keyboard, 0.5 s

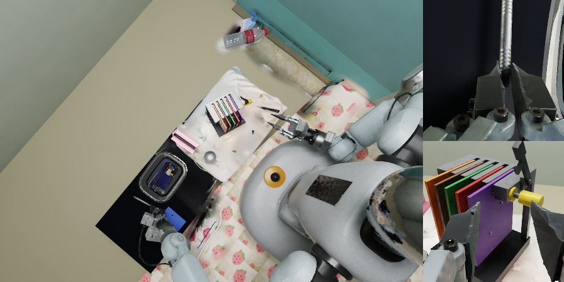R 246 1064 202, -89 16 44, 44 1 90, 34. L -289 1245 -179, -49 78 39, 42 -18 89, 7. Camera 1286, 0 99 10, 100 0 0

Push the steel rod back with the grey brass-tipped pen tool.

L> d20 r60 w40 e18 j2 x7
